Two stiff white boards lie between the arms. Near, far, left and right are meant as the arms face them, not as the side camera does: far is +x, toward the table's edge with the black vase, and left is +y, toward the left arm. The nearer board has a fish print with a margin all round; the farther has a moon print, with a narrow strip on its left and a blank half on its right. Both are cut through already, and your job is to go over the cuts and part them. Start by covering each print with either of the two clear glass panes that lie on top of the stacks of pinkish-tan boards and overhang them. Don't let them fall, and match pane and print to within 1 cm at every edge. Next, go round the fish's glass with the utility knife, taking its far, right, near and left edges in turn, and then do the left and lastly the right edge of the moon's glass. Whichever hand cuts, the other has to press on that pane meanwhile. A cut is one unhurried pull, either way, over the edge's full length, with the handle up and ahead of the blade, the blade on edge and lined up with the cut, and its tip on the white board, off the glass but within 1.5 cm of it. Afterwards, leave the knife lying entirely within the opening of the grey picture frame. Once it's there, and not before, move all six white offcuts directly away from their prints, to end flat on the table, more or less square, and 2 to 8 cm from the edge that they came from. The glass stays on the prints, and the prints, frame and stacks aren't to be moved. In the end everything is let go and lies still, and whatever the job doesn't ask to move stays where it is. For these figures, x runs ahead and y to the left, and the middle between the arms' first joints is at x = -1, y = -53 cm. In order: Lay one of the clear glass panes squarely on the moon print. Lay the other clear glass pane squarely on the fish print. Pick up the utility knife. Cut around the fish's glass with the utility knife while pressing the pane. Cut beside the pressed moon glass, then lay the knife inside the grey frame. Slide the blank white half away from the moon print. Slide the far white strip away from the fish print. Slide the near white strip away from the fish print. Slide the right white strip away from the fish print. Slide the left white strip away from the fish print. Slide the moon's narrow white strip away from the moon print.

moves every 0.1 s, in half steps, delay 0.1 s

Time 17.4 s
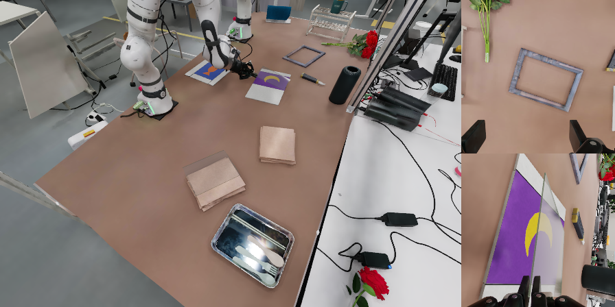C553 R542677539588547504547412502008e449544491 L655573630502600499458499409088e556526693

R507500501
R506492499
R506486499
R504486498
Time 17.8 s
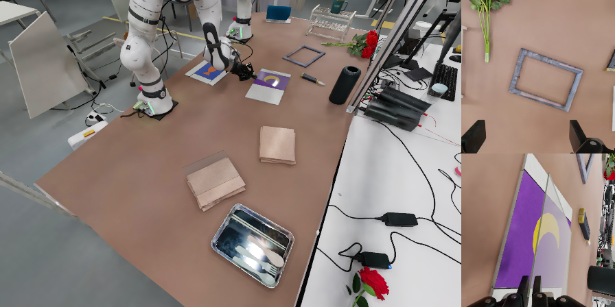C553 R542680539587548504548413502009e451545491 L655573630502600499458499409088e556526693

R504486498
R504486498
R504486498
R504488498
R504488498
R502488499
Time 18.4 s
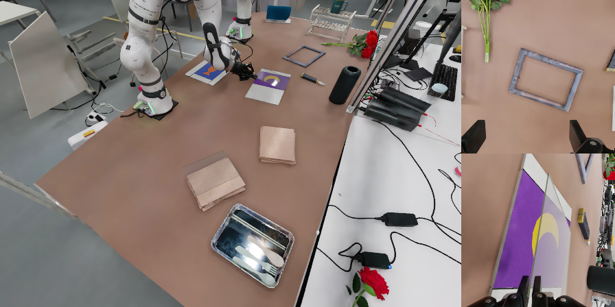C553 R542680539588548504548412502009e451545491 L655573630502600499458499409088e556526693

R500490500
R499490498
R497492499
R497492499
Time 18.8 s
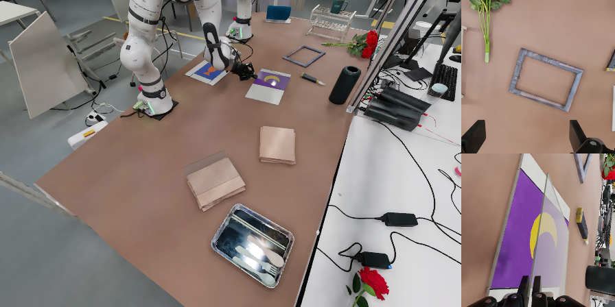C553 R543679539588548504548412502008e451545491 L655573630502600499458499409088e556526693

R497494499
R496494500
R496498500
R493500499
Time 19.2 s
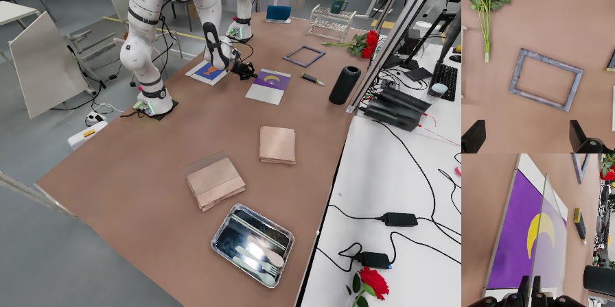C553 R543678539588547504547412502008e450545491 L655573630502600499458499409088e556526693

R493500499
R493500499
R493502499
R494502501
R495502502501498502492
R495504502501496502492
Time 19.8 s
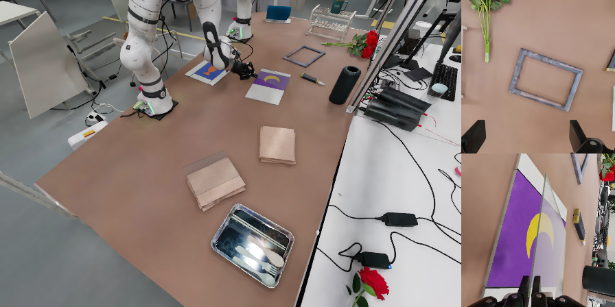C553 R543678539588547504547412503008e450545491 L655573630502600499458499409088e556526693

R495504504501494502492
R495504504501492502492
R496506506501492502492
R497506508502492504492
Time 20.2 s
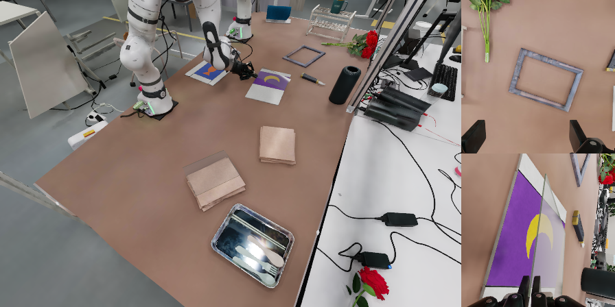C553 R542678539589546506546411504008e450544490 L655573630502600499458499409088e556526693

R498506510502492504492
R498506510502492504492
R498506510502492504492
R498508510502494504492
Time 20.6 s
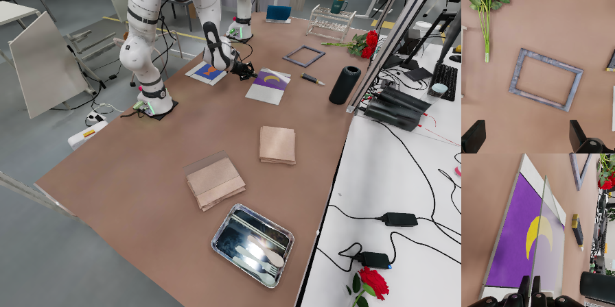C553 R542677539588546509545411506007e450544490 L655573630502600499458499409088e556526693

R497508508502496504492
R497508508
R497508508
R499508507
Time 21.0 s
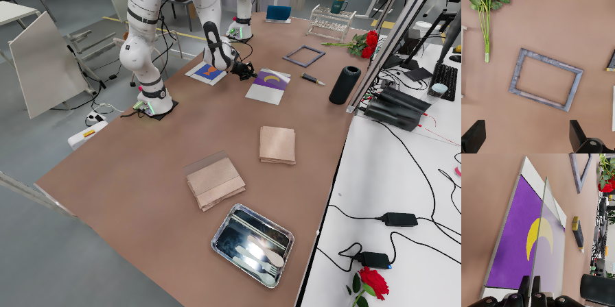C553 R542677539588546511546411506008e449544489 L655573630502600499458499409088e556526693

R500506504
R502506504
R502504504
R502504504
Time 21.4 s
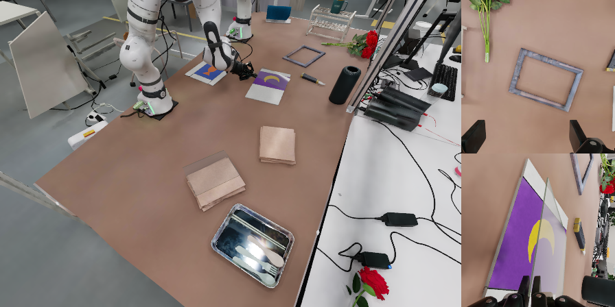C553 R542678540588547512546412506008e449544489 L655573630502600499458499409088e556526693

R503504503
R503504503
R503504503
R503504501
R503504501
R503504501
R503502501
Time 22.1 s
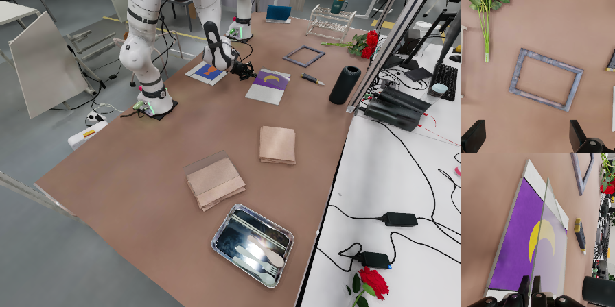C553 R542678540587547512547412506008e449544489 L655573630502600499458499409088e556526693

R503502501
R503502501
R503502501
R503502501
R503502501
R503502501
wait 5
R501502497500500500540
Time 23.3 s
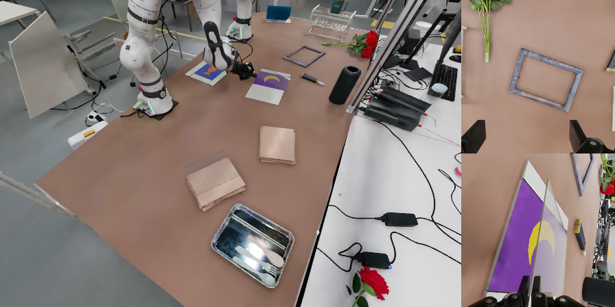C553 R542678540588547512547412506008e450544490 L655573630502600499458499409088e556526693

R501502497500500500540
R501502497500500500540
R505494498499502498540
R511484495498502496540
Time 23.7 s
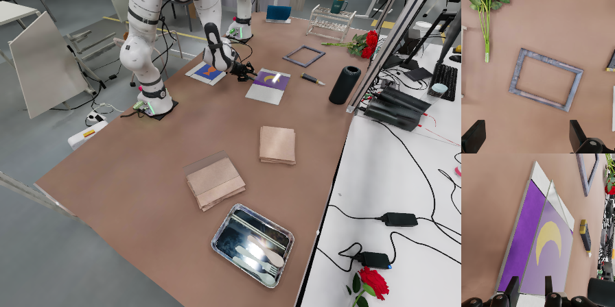C553 R541681540586549512549413506038e451545490 L655573630502600499458499409088e556526693

R511478495498502496540
R508480494498500496531
R503484492498500496518
R499488492497500497505
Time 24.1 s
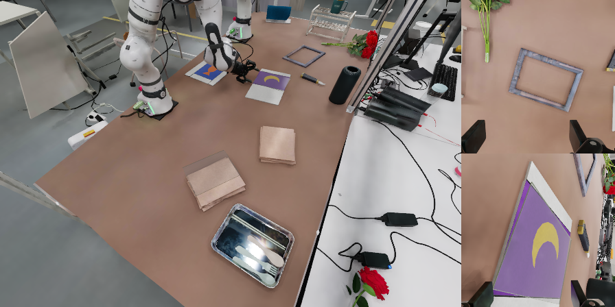C553 R542680541587548512548412505085e451545490 L655573630502600499458499409088e556526693

R496490491
R494490492
R494492492
R492494492
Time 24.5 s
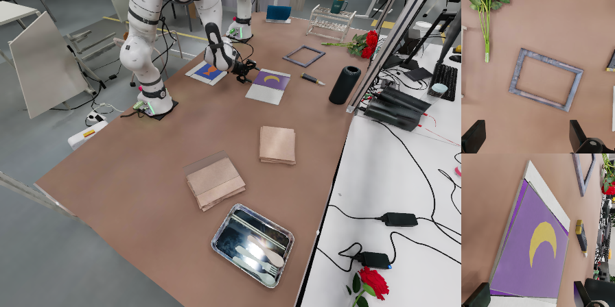C553 R543679541587547512547412506088e451545490 L655573630502600499458499409088e556526693

R490496493
R491498495
R495500498
R497498497
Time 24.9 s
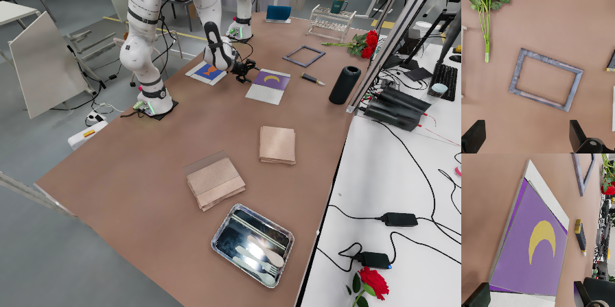C553 R542678540587547512547412507088e450544490 L655573630502600499458499409088e556526693

R496496500
R491486500
R487478499502502504500
R485462500501502513500
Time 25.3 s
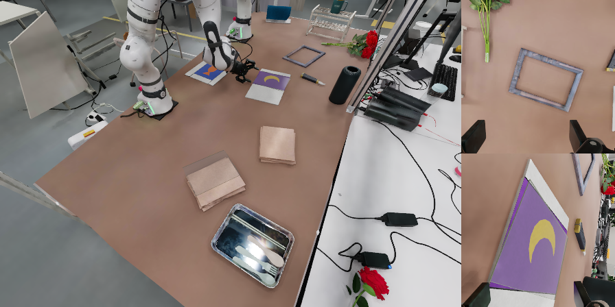C553 R541678539588547511546412507088e448543490 L655573630502600499458499409088e556526693

R482448504500500524500
R489434505496500537500
R499422507496498545500
R508430509497498538500
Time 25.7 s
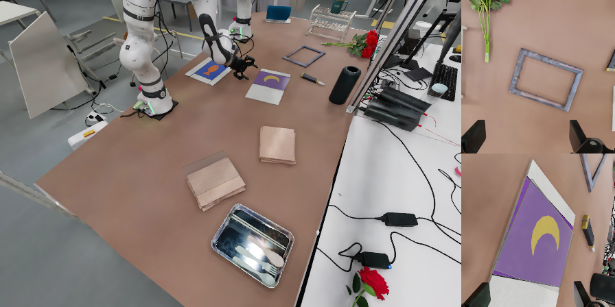C553 R538672538581559509558419508088e442538489 L655573630502600499458499409088e556526693

R516446512500496530500
R514476511504498518500
R512500512503498512500
R511510515502498505500
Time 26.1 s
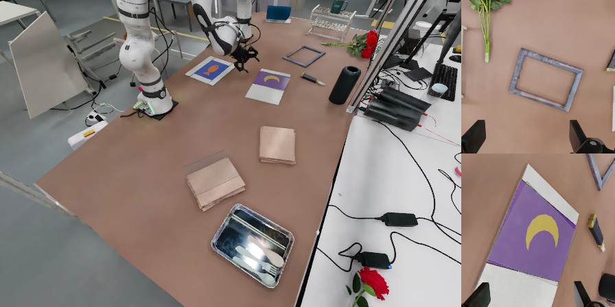C553 R538662538572569508569428509088e435534487 L655573630502600499458499409088e556526693

R511512515
R511510515
R511510515
R513510514
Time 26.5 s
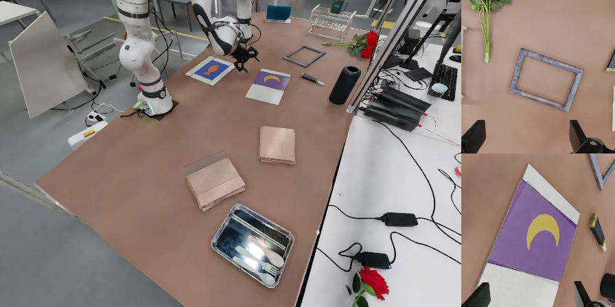C553 R538662538571570508569428509088e435534487 L655573630502600499458499409088e556526693

R513512514
R511512510
R508512508
R504510505
